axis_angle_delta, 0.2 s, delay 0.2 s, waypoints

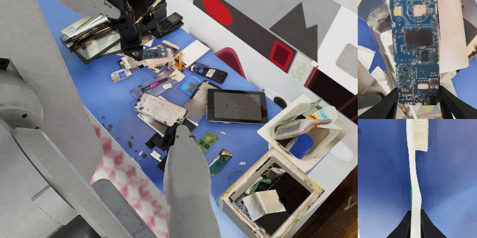R 296 -146 16, -1 4 -100, 99 13 -1, 11. L 485 269 47, 16 -14 -98, -57 -82 2, 48. Camera 46 -424 939, 35 38 -86, 74 -67 0

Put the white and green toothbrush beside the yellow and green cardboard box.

right position: -0.1 0.2 2.0; rotation: 0.84 0.13 0.52 0.6; gripper: 0.0
left position: -0.1 -0.1 2.0; rotation: 0.39 0.08 -0.92 0.4; gripper: 0.4
